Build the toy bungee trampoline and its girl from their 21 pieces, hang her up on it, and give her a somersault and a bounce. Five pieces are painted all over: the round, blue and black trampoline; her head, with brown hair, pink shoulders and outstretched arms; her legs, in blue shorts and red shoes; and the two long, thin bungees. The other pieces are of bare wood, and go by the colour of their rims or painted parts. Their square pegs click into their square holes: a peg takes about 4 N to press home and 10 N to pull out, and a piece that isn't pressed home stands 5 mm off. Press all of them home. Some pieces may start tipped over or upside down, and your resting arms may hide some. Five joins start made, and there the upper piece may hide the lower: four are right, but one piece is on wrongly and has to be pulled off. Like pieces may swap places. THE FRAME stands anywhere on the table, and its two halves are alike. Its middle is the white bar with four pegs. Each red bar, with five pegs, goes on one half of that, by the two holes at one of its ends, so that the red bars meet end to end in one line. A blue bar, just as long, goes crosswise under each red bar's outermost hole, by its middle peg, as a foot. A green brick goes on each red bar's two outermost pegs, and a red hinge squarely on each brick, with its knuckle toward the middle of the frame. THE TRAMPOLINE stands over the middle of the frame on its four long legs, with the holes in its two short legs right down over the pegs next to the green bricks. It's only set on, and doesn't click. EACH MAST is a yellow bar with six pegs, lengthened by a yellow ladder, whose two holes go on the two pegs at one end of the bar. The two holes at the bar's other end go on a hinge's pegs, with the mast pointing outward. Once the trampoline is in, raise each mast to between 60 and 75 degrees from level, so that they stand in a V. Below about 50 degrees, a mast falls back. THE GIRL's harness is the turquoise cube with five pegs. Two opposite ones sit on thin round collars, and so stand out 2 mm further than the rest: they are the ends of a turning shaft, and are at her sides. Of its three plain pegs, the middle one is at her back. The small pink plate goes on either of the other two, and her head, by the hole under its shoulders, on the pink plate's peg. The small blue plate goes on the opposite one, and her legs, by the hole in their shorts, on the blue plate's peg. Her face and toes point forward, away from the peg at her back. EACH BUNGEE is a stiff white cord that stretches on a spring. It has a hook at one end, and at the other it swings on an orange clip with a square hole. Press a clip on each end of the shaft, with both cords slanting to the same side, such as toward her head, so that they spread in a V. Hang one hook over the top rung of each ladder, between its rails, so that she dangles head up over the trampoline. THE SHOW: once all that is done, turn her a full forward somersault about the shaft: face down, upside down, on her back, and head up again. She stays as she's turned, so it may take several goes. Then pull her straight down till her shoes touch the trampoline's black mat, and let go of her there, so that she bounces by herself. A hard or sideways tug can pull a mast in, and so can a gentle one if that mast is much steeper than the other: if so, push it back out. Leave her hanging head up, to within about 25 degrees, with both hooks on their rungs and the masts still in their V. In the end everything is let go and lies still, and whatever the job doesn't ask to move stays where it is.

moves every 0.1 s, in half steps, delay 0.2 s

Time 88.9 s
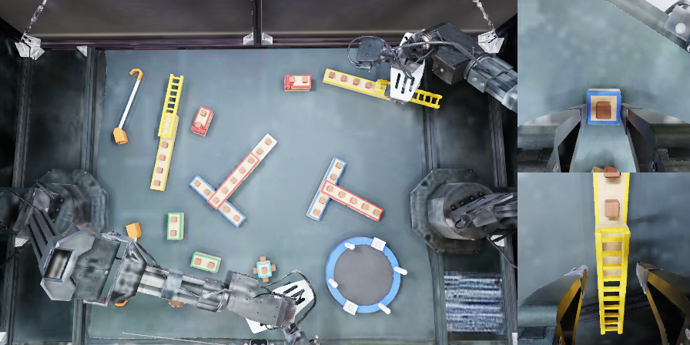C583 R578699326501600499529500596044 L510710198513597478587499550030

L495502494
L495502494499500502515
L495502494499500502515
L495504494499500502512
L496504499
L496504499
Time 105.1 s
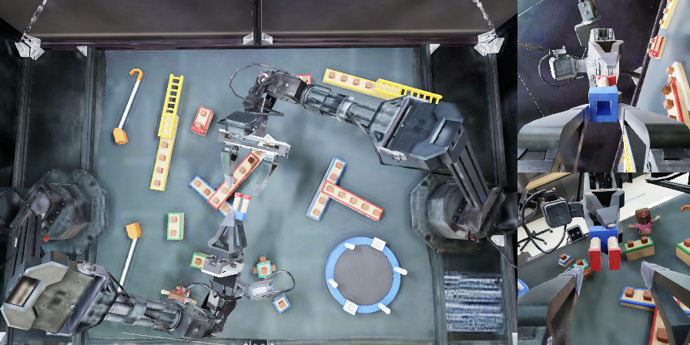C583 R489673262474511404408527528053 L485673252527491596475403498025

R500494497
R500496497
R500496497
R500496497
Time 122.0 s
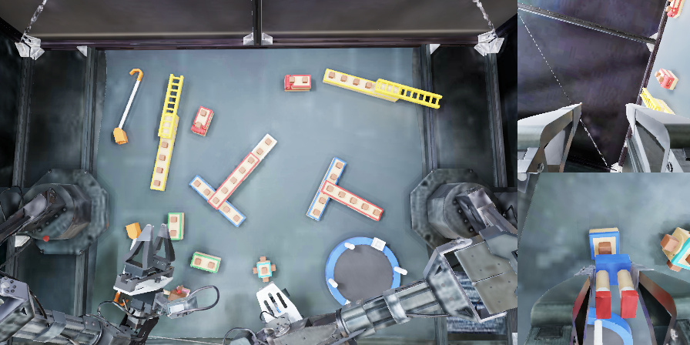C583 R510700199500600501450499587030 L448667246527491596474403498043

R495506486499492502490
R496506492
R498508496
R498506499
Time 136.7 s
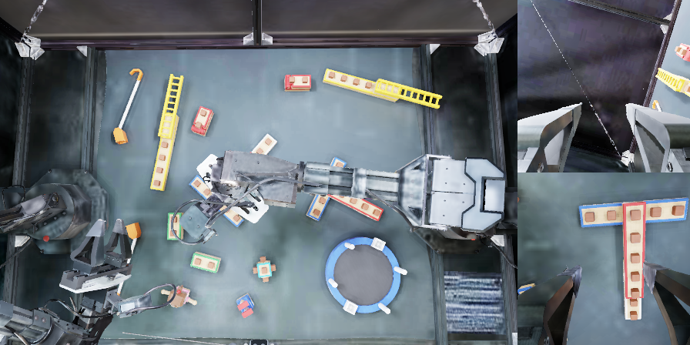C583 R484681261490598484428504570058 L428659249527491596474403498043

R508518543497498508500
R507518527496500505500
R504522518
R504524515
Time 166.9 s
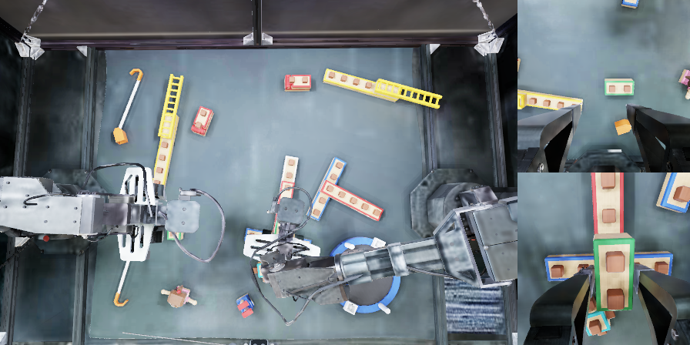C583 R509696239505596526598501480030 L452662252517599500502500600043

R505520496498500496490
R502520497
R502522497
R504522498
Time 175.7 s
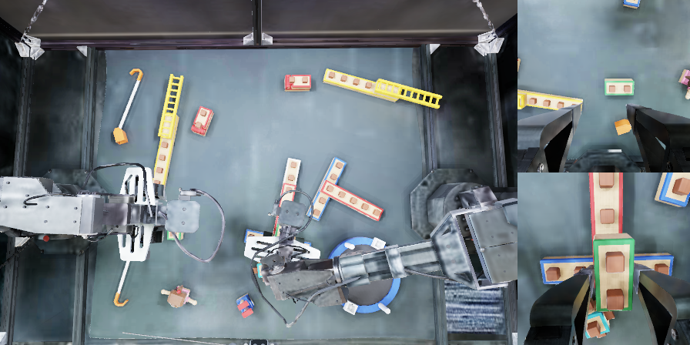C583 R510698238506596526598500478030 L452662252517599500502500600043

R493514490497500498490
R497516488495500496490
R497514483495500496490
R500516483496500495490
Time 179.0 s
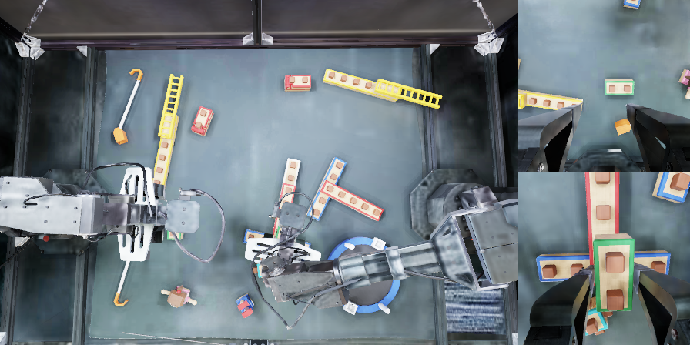C583 R511698237506596526598500478030 L452662252517599500502500600043

R496520502
R497524498498502496490
R496522499
R497526498
R500530497
R501534496496502495490
R500500500500500500490
R500500500
R500506500
R500506500
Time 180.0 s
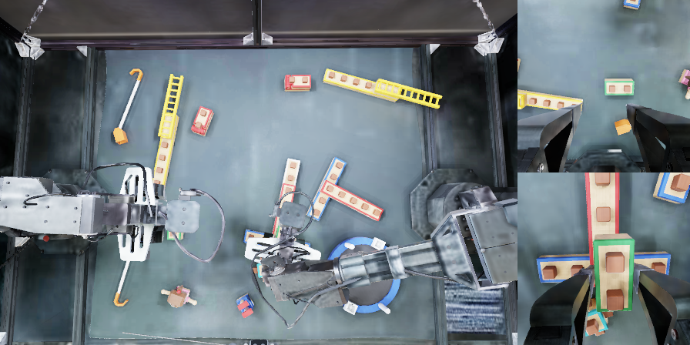C583 R510698237506597526598500478030 L452662252517599500502500600043

R496506502
R494510505502500497490
R490512507
R485512507
R489514509
R492514511501502496490
R499512509
R504510505499502494490
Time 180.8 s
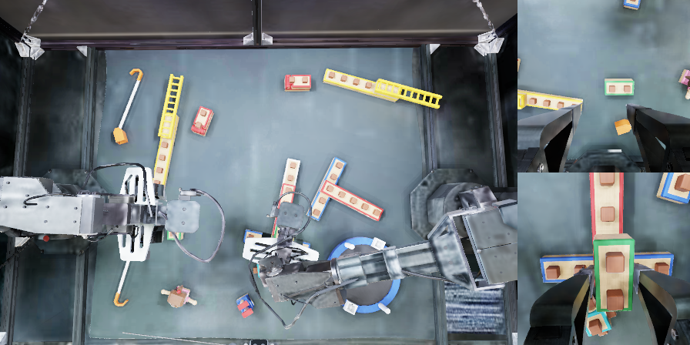C583 R509698237506596526598500478030 L452662252517599500502500600043

R508510503496502495490
R508510499496500495490
R510512493495500496490
R509510491495500496490
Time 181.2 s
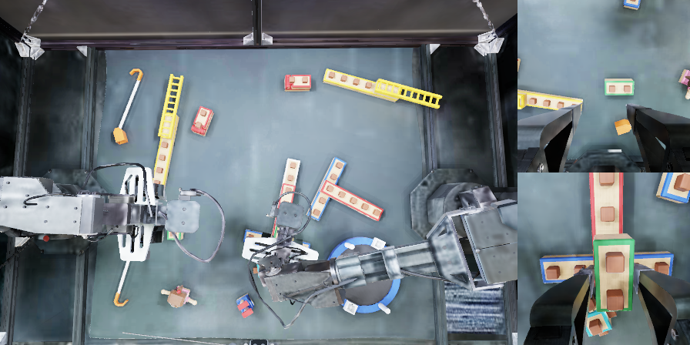C583 R509698237507596526597499478030 L452662252517599500502500600043

R507510490
R507510487
R499512492498498499490
R493512493
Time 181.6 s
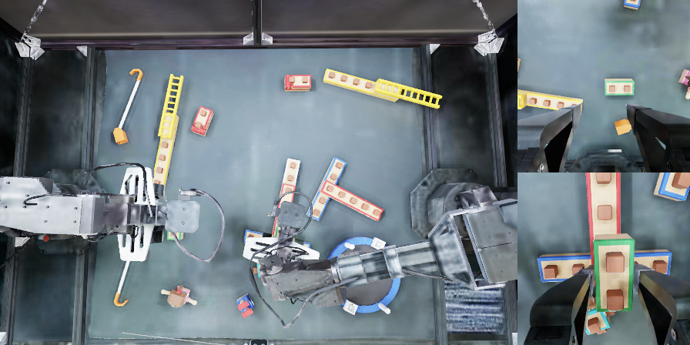C583 R510698237507597524597499477030 L452662252517599500502500600043

R490514493
R488514499501498498490
R489512505504498498490
R491512509
R492512511504500498490
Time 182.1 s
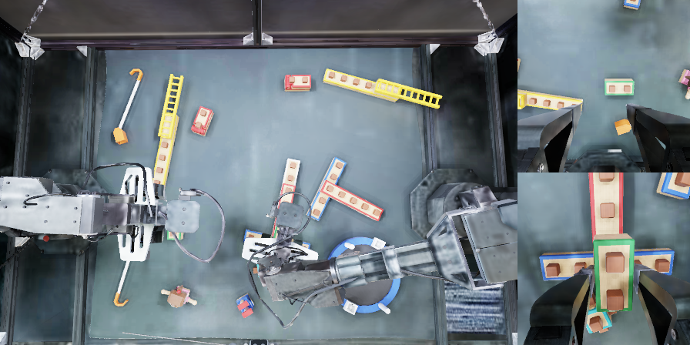C583 R509698237506597524597499477030 L452662252517599500502500600043

R493512517
R493512513
R502510511
R508510513499502494490
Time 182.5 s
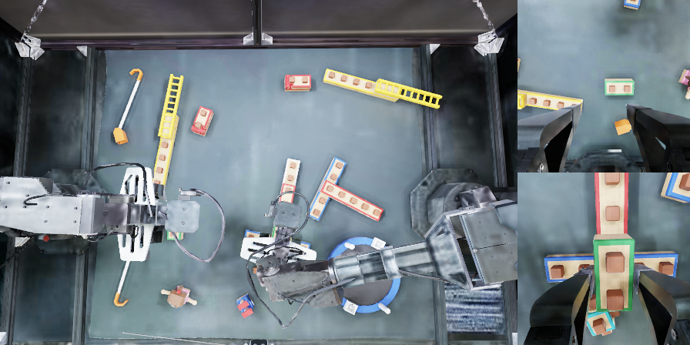C583 R508698238506596526598500478030 L452662252517599500502500600043

R508508513
R513510507499502494490
R514510501497500493490
R511508498
R509506494
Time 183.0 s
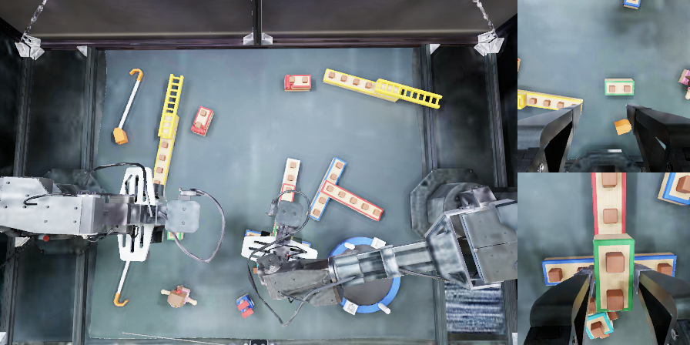C583 R509698238507596526597499478030 L452662252517599500502500600043

R508504489497500498490
R507502487
R503502485497498500490
R499504484
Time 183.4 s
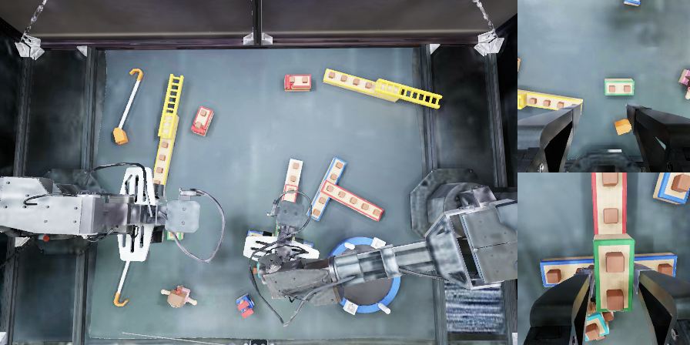C583 R510699238509596525597497477030 L452662252517599500502500600043

R492502487
R487502493500500503490
R485504497
R483504503
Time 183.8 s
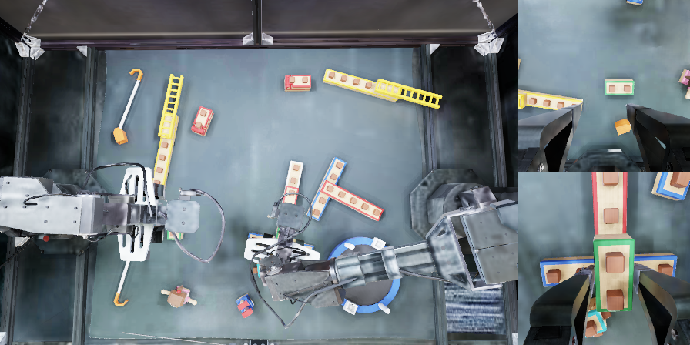C583 R511699236508597524597497478030 L452662252517599500502500600043

R483504507503500502490
R483506513
R487508515503500500490
R489508519504500498490
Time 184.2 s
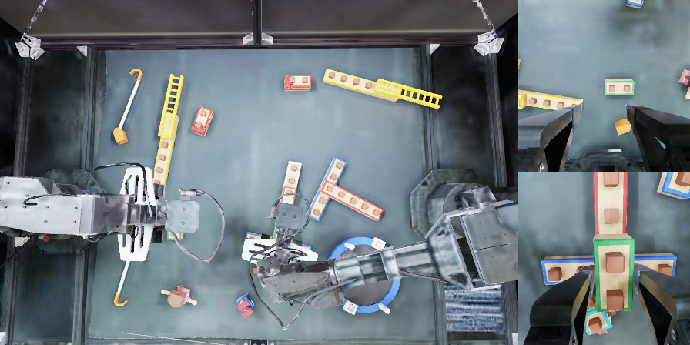C583 R509698237507597525598499478030 L452662252517599500502500600043

R491508519
R498506516501502496490
R505506514
R507504510
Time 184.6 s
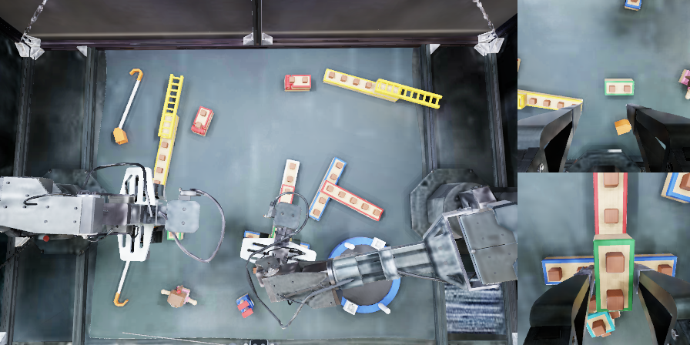C583 R508698238507596527598499478031 L452662252517599500502500600043

R510506507498500496490
R512504501
R510502497496500499490
R509502491
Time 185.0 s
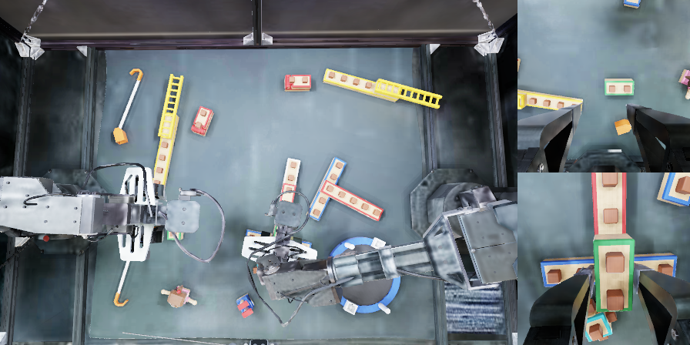C583 R510699238508596526598498478031 L452662252517599500502500600043

R507500487496500499490
R507502487
R501502486
R495504484497500500490
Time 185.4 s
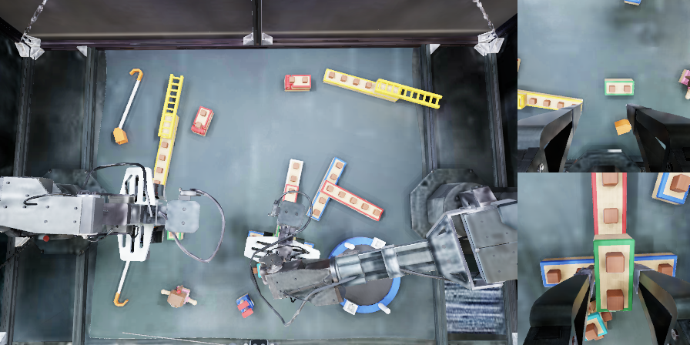C583 R511699237509597525597497478031 L452662252517599500502500600043

R491504486
R489506495
R489510502500500500490
R490514507
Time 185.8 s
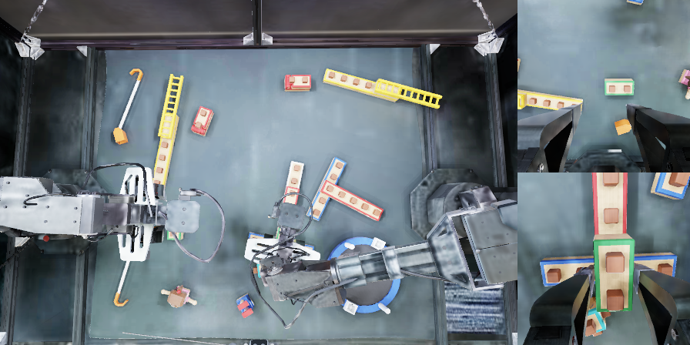C583 R511699236508597524597497478031 L452662252517599500502500600043

R490514510503500500490
R493516507
R495520504501500498490
R499524502498502496490
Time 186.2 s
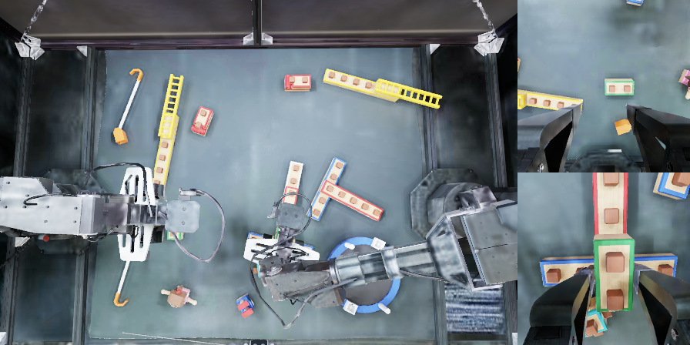C583 R510699236508597524598498478031 L452662252517599500502500600043

R501528498
R502530497496502495490
R505534496496502495490
R506536495496502492490
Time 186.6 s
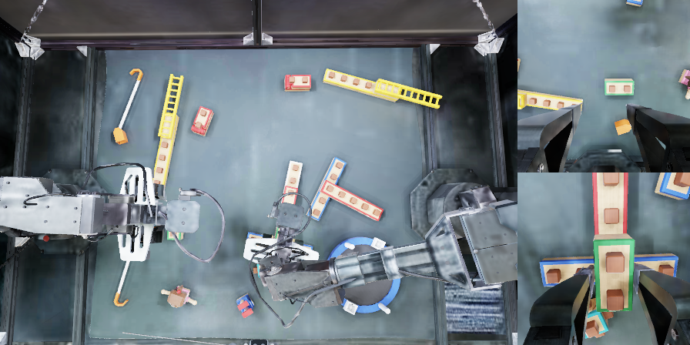C583 R510699236508597524598498478031 L452662252517599500502500600043

R506536495497502493490
R509536494496502492490
R500500500500500500490
R500500500
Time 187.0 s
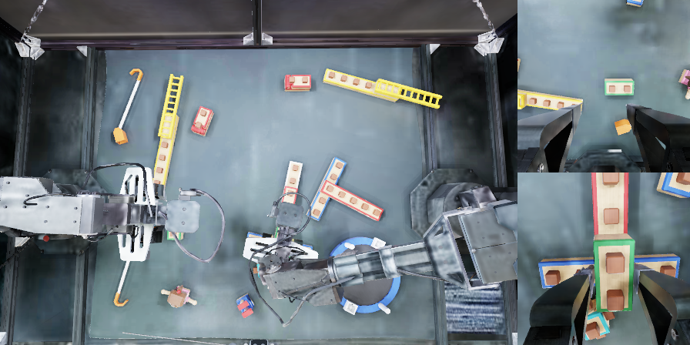C583 R510700236508597523597498477030 L452662252517599500502500600043

R501504498
R501504498
R507516493496502495490
R512526487495502494490
R516532485491504491490
R520540480491504489490
R521542478491504489490
R522542479492502487490
R522542479494502488490
R522540479494502488490
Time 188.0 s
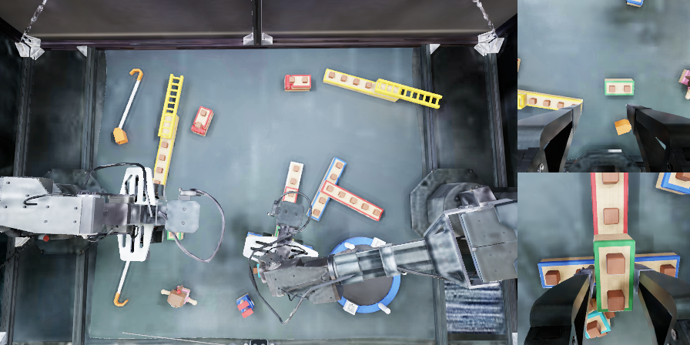C583 R510701236508597521597497475030 L452662252517599500502500600043

R515530486499500492490
R509520491502498494490
R502508497504496498490
R498498503506494499490
R499500502506496499490
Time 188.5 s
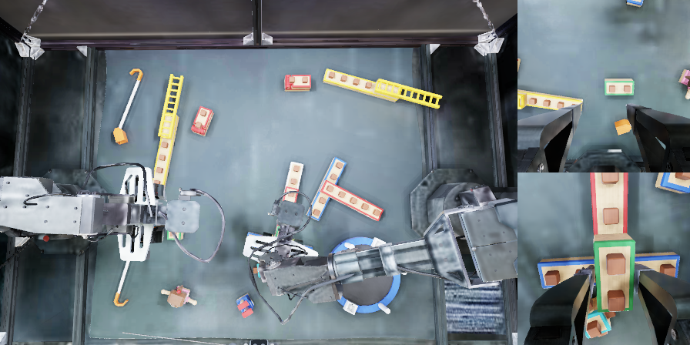C583 R510701236508598521597497475030 L452662252517599500502500600043

hold
R500502500501498498515
R499502502500500500515
R499502502500500500512
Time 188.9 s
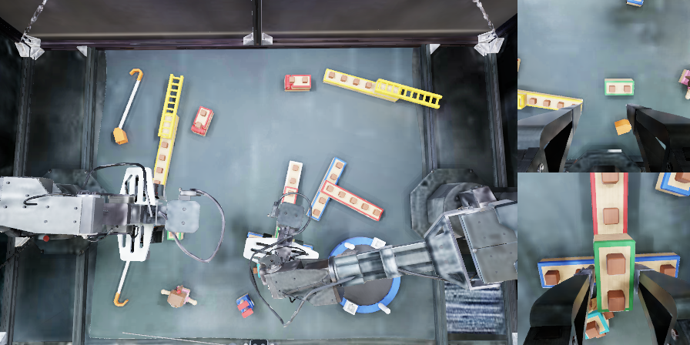C583 R510700236508597523597498477031 L452662252517599500502500600043

R500504500
R500504500
R500504500
R500504500
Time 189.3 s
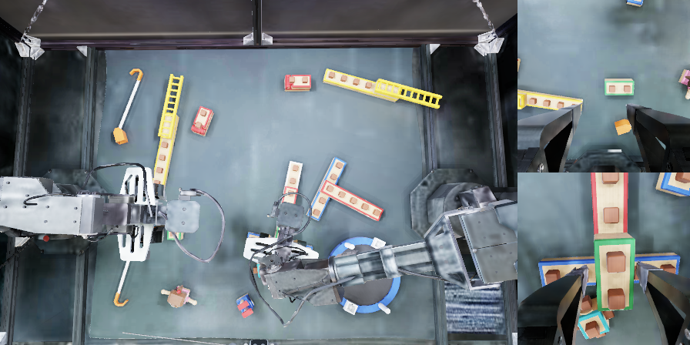C583 R510700236508597523597498477044 L452662252517599500502500600043

R497476493
R495450489
R485424514499510502500
R479414542496520505500
R477434570494530505500
R476458587494534505500
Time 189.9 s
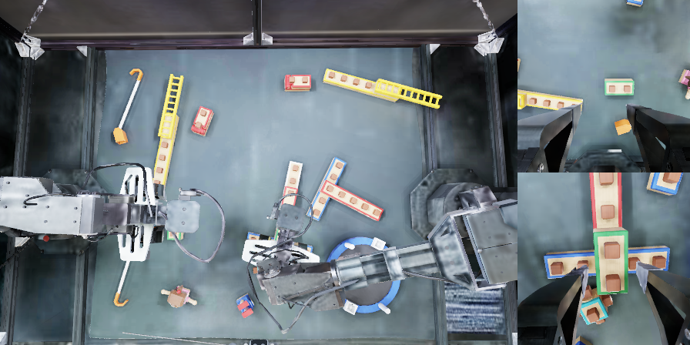C583 R510693236509597523597497474044 L452662252517599500502500600043

R480474575495530506500
R483480571495530506500
R483484574495530506500
R485486568496528505500
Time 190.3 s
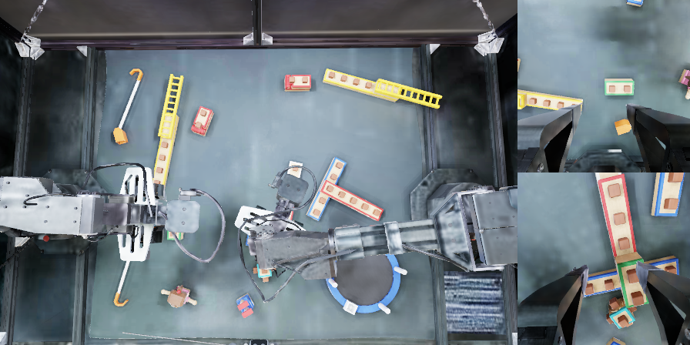C583 R507687249511598518590498457044 L452662252517599500502500600043

R488492575496530505505
R490496579496532505505
R491498573496528505500
R494504577496528505500
